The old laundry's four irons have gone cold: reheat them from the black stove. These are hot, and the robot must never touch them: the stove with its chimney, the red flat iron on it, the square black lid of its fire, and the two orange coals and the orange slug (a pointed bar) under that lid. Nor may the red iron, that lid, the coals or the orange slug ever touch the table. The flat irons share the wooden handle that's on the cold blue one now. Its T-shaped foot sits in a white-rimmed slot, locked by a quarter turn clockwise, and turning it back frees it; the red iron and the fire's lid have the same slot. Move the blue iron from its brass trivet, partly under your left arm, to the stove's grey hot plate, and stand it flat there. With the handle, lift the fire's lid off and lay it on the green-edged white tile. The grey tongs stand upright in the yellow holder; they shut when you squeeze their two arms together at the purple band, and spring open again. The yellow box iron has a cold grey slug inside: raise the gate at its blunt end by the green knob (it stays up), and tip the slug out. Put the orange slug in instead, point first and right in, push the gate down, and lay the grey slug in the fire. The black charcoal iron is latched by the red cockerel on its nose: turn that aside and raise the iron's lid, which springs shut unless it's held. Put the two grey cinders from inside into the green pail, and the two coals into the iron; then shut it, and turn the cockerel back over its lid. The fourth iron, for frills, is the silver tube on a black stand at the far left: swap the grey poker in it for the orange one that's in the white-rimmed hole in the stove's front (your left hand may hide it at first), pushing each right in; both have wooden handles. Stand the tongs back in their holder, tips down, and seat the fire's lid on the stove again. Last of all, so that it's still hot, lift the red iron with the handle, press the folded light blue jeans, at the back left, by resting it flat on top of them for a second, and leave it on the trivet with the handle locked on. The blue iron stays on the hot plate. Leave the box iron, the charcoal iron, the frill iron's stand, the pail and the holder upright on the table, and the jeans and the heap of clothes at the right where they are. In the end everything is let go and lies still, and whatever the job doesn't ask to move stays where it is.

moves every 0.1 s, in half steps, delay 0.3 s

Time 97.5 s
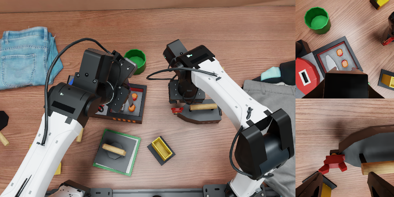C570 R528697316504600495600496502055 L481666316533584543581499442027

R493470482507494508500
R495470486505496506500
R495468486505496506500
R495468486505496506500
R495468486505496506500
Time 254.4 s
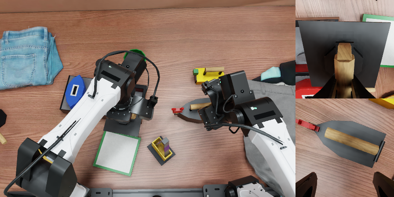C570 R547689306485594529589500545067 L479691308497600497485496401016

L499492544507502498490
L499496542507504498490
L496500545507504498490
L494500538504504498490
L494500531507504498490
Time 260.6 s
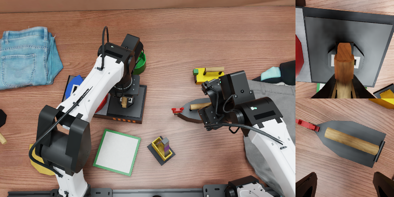C570 R547689306485594529589500545067 L478699323498600496600502494017

L504480508507502498490
L504480508507502498490
L504480508507502498490
L504482508507502498490
L504484505
L502488501
L502492501
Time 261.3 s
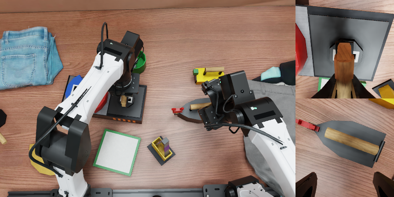C570 R547689306485594529589500545067 L478697323498600496600502494017

hold
hold
hold
hold
L498482499499498502490
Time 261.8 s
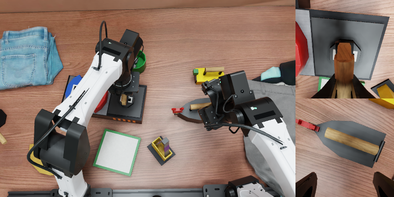C570 R547689306485594529589500545067 L479695324499600499600501494017

L497464500499496502490
L492464507501482498490
L486478509501468498490
L475492506500456500490
L470496507500448500490
L468498506500444500490
L469498504500442500490
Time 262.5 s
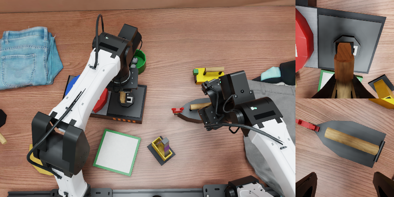C570 R547689306485594529589500545067 L477689324499600498600501500017

L469502501500440500490
L467504500497440500490
L467508497497440500490
L465510496494440501490
L466512495494440501490
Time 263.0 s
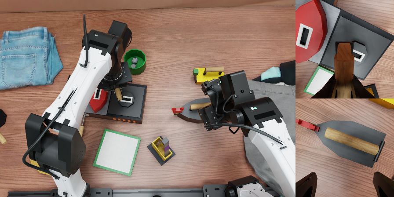C570 R547689306485594529589500545067 L472687326500600500594500534017

L466512495494440501490
L466514495494440501490
L466514492494440501490
L466514492494440501490
L466514492494440501490
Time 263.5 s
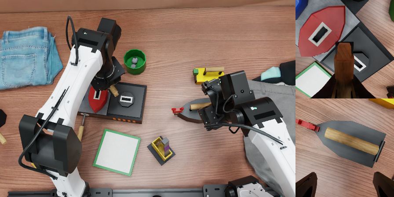C570 R547689306485594529589500545067 L466687327500600500578500563017

L466514492494440501490
L466516492494440501490
L466516492494440501490
L466516489493440500490
L467518490493442500490
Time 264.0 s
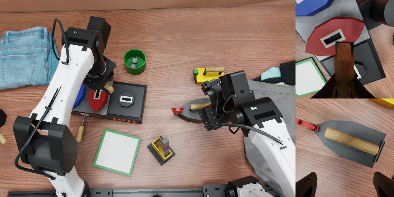C570 R547689306485594529589500545067 L461687328500600500555500583017

L469522491494444501490
L477528490494458501490
L484532491494470501490
L490532490496480499490
L492534491496486499490
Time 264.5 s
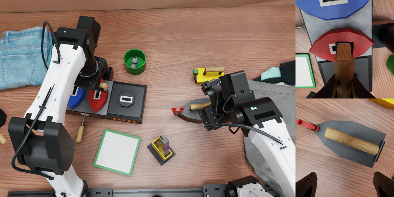C570 R547689306485594529589500545067 L455687328500600500526500597017

L492532491496488499490
L492532491496488499490
L493528490494490501490
L494522488494490501490
L494518491496492499490
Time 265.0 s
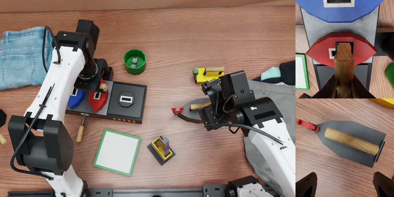C570 R547689306485594529589500545067 L454691329500600500518500598017

L494518491496492499490
L494516491496494499490
L494516491496494499490
L496512492497494500490
L498508496
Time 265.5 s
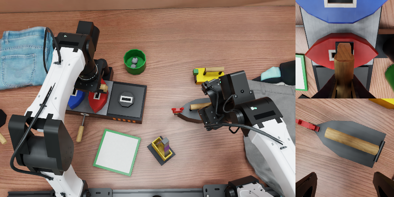C570 R547689306485594529589500545067 L454692328500600499516501599017

L500504497
hold
hold
hold
L502504501
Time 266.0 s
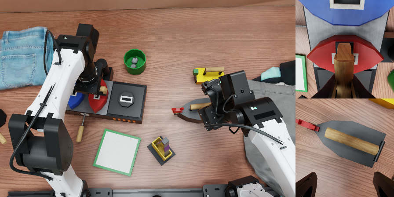C570 R547689306485594529589500545067 L454694327500600498514502599017

L504510501
L504512498
L504510498
L504508498
L503508500
L504510498
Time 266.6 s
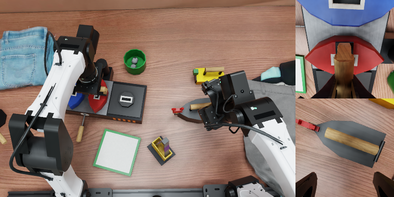C570 R547689306485594529589500545067 L454695327500600498513502599017

L503510500
L503514500
L503516500
L504514498
L504508498
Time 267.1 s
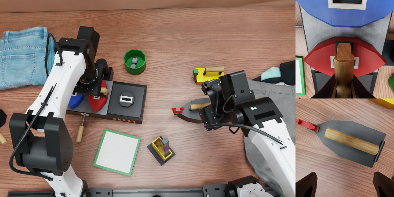C570 R547689306485594529589500545067 L454697327500600499513501599017

L504504498
L504504498
L504504498
L504504498
L503504500
L503504500
L503504500
L503504500
hold
L500502500497526500490
L500502500497552500490
L500502500497590500490
L500502500497618500490
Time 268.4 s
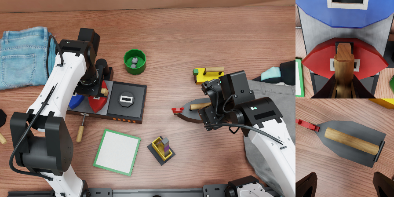C570 R547689306485594529589500545067 L454698327500600499514502599017

L500500500497636500490
L500500500500646500490
L499500502500650500490
L500500500497652500490
L498500499499654502490
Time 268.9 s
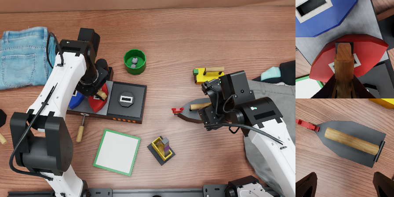C570 R547689306485594529589500545067 L454698327500600498564501577017

L497500500499654502490
L497500500499612502490
L497500500499570502490
L497500500499536502490
L497500500499520502490
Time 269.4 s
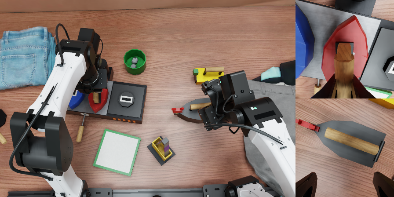C570 R547689306485594529589500545067 L454698327499600498600501499017

L497500500499512502490
L496500502499506502490
L498500503
L499500504
L499500504
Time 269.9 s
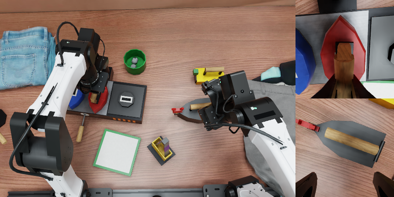C570 R547689306485594529589500545067 L454698327499600498597500476017

L499500504
hold
hold
hold
hold
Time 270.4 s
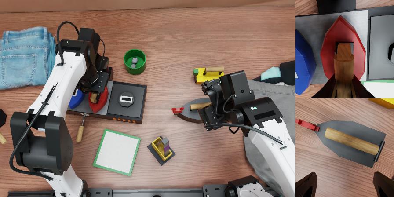C570 R547689306485594529589500545067 L454698327499600498597500475017

hold
L500500500500500500524
L500500500500500500524
L500500500500500500519
hold
hold
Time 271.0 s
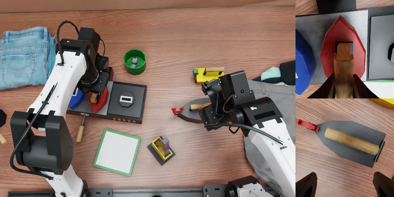C570 R547689306485594529589500545067 L454698327499600498597500475039

hold
L499498502516498495500
L496496502532498491500
L494492491540498490500
L496482482544498488500
L501484483545500487500
L503492480544500485500
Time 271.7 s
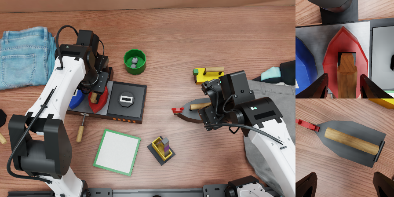C570 R547689306485594529589500545067 L453700329501600509597502476040

L503500480541502486500
L506506479541502486500
L504508478524502488500
L505508476508502493500
L504504485
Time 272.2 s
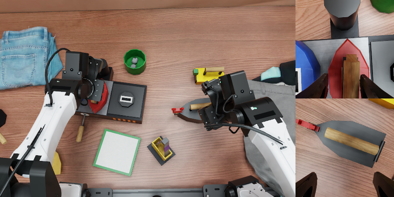C570 R547689306485594529589500545067 L453697331507589545598503479040

L504500488
L504500488
L504500488
L504500491
L502500494
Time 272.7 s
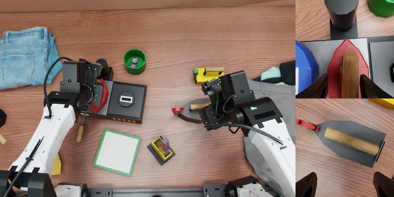C570 R547689306485594529589500545067 L453698329509586550598502479040

hold
hold
hold
hold
L503500500500500500482
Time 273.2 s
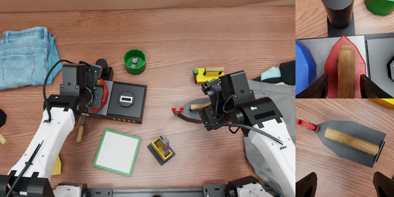C570 R547689306485594529589500545067 L454698328511585551598501478040

L506500499500502500482
L506500499500502500469
L506500499500502500477
L506500499500502500484
L506500499500500500484
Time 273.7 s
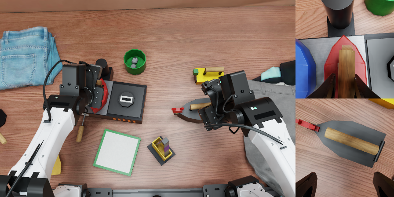C570 R547689306485594529589500545067 L454698328511585551598501478019

L506500499500500500484
L502472501
L497444500
L491404508
L489366524510498500490
L464366551520492500490
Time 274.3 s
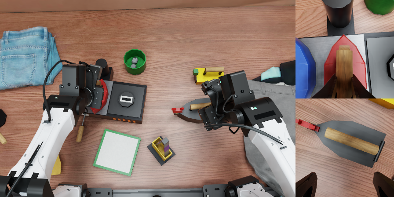C570 R547689306485594529589500545067 L454698326511587549598500478016

L438392558523486500490
L432430546516484499490
L430458540507484500490
L428470546506486499490
L420472550506484499490
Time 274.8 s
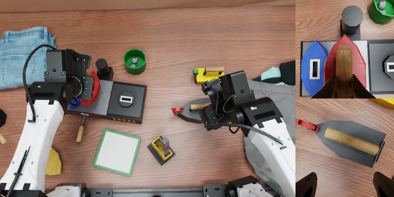C570 R547689306485594529589500545067 L446682329507587550599500485016

L443472539507490500490
L443470539507490500490
L435468543507488500490
L416468552509484502490
L437472540508488503490
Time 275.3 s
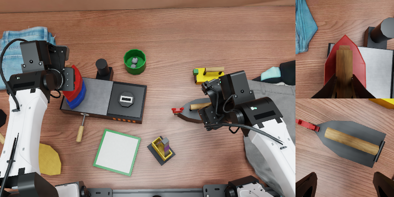C570 R547689306485594529589500545067 L433682334502587549600500496016

L438472538506488502490
L430470542508486503490
L411468551508482503490
L433472539508486503490
L434474538508486503490
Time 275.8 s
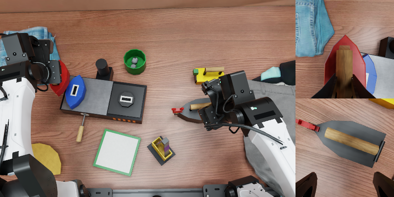C570 R547689306485594529589500545067 L420681339497587549600499507016

L425474539506484502490
L407472547506480505490
L428474536506484505490
L431476538505486504490
L426476544505484504490
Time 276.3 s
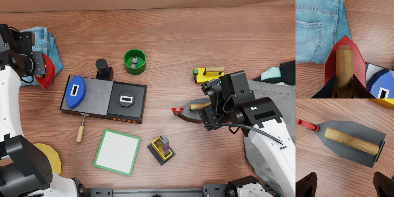C570 R547689306485594529589500545067 L407680345493587549599499516016

L412476553508482503490
L417486560505482504490
L425490569505486504490
L438490568506488505490
L447500570505492504490
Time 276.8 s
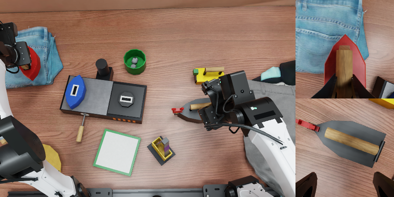C570 R547689306485594529589500545067 L393680353488587548597500525016

L452506569505492504490
L459500554506492505490
L471514531505494504490
L478520519505494504490
L482514517506494505490
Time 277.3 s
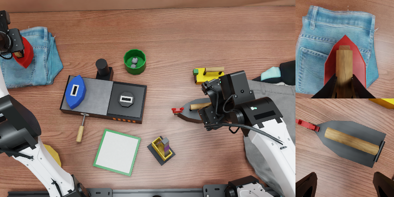C570 R547689306485594529589500545067 L385685366487587548596500526016

L486532505
L490536500498494499490
L489526502
L486518505502494501490
L486518505502494501490
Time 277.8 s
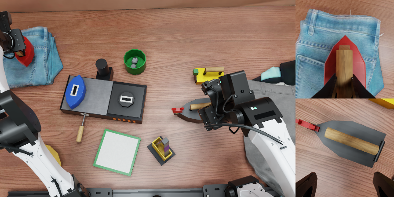C570 R547689306485594529589500545067 L384691368486586549596500527016

L488520503
L489518502
L488518503
L488518503
L490518500
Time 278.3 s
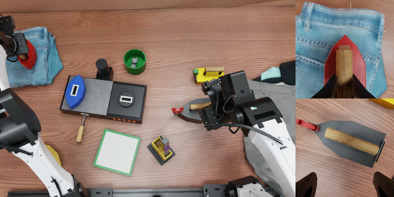C570 R547689306485594529589500545067 L384694368486586549596500527016

L490516497
L491516496
L491514496
L491514496
L491514496
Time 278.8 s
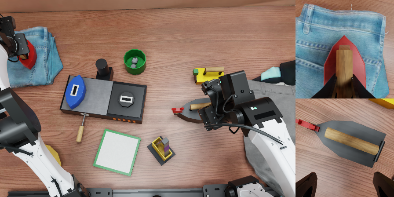C570 R547689306485594529589500545067 L384695369485585551596501527016

L491514496
L491514496
L494514495
L495514496
L495514496
L495512496
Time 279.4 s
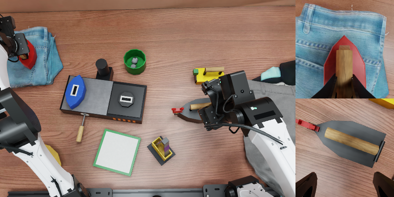C570 R547689306485594529589500545067 L384695369485585551596500528016

L495512496
L495512496
L495512496
L495512496
L495510496
L497510498
L497510498
L497510498
L497508498
L498508496
L498508496
L500506497
L500506497
L500506497
L500506497
L500506497
L500506497
L500506497
L500506497
L500506497
L500506497
L500478497
L500452497
L498420486500498503490
L499390479505494504490
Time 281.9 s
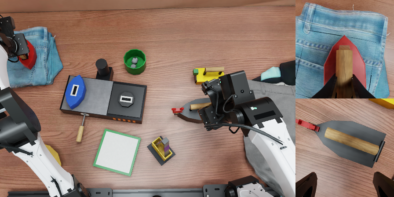C570 R547689306485594529589500545068 L383696369485585551596500529016

L507394460511490506490
L514398448520486507490
L523400437521484509490
L526400427520480507490
L525402431522480507490
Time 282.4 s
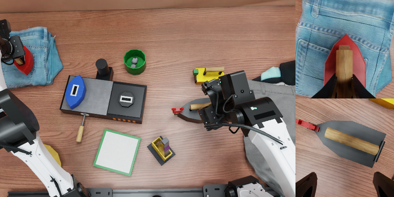C570 R547689306485594529589500545068 L382694361485590541594501534016

L527400435526480509490
L526396437527480511490
L523390440529482512490
L522388444532482511490
L521390446533482513490
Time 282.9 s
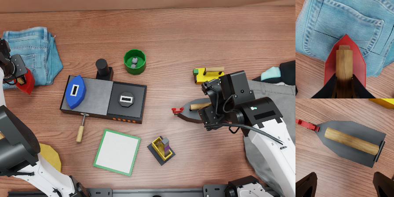C570 R547689306485594529589500545068 L385696342480592534589503546016

L522394444533482513490
L522400444530482513490
L520404445530482513490
L520408445530482513490
L521412443530482513490
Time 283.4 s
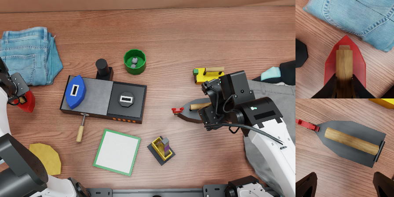C570 R547689306485594529589500545068 L389693322473592530580504559016

L525418441528482513490
L529424439526482512490
L527430448526486512490
L537440455526490512490
L547450461526492512490
